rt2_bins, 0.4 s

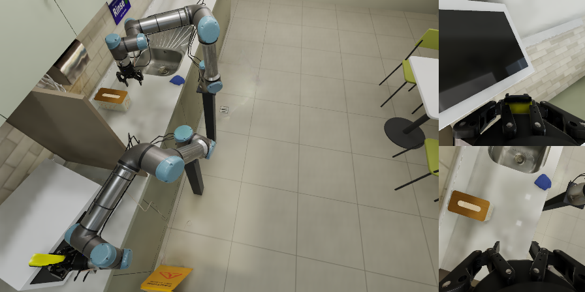R 373 73 309, -1 -1 -100, -95 -32 1, 79. L 326 1059 308, 97 23 4, -23 87 43, 39. Camera -353 928 1293, 10 -47 -87, -98 -21 0

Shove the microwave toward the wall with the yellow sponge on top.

0 128 128 128 128 128 128 24 133 110 129 98 134 125 254
